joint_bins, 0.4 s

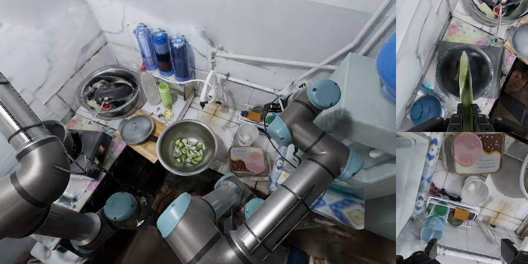R joints 45 -127 110 -94 -71 -41, 370 -350 426, 47 -1 -88, 1 100 0, 88. L joints 136 -84 58 -64 -89 -139, 251 736 507, 0 1 -100, 7 -100 -1, 14. Camera -114 -50 1077, 49 3 -87, 6 -100 -1

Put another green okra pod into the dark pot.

128 128 128 128 128 128 255 128 127 151 105 128 128 40
